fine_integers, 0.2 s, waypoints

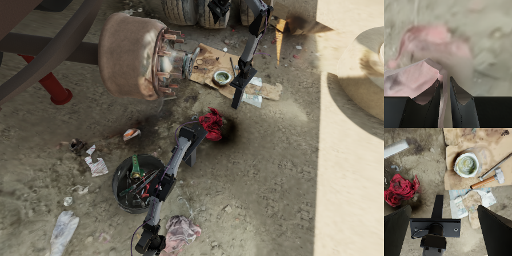R 269 -351 641, 46 0 -89, 2 -100 1, 87. L -194 821 23, -56 27 -78, 78 50 -38, 11. Camera -335 738 1387, 31 -41 -86, -80 -60 0
26943,-35076,64148,30494,394,7456,8700,-19428,82079,2250,-13001,-21011,857,1092

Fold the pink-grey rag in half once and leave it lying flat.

26952,-35076,64156,30491,394,7465,8700,-19478,81621,3371,-11954,-20403,45,844
